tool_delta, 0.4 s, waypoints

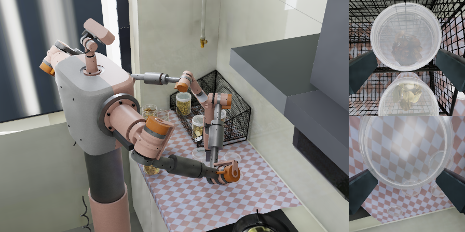R 152 1191 1441, 1 100 0, 1 0 100, 76. L 198 1192 1764, 46 87 16, 33 0 -94, 78. Camera 1354, 0 56 83, 100 0 0

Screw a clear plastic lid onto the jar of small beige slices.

R500500500500500500494 L491502463499499502500
